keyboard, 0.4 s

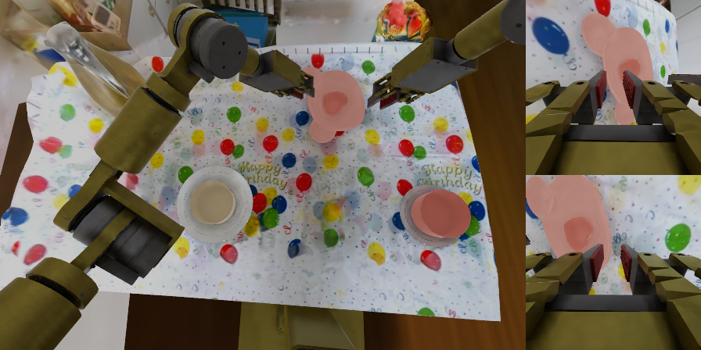R 253 540 319, -21 97 15, 97 22 -10, 25. L 74 544 357, 56 80 22, 83 -52 -20, 24. Camera 621, -6 97 24, 100 7 0

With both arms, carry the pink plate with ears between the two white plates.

R> a1 f11 w4 l1 z2 L> a12 f15 s2 k10 q9 l2 z2
